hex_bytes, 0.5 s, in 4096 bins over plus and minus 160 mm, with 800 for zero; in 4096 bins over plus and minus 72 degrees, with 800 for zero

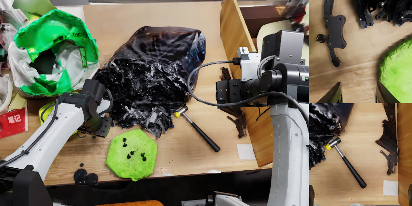R 216 469 282, -3 89 46, 100 0 6, 98. L -213 683 261, -4 100 8, 98 6 -21, 36. Camera 774, -2 88 48, 100 2 0

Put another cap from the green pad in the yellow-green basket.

80080080080080080000067AB819A17DC7A8719A10
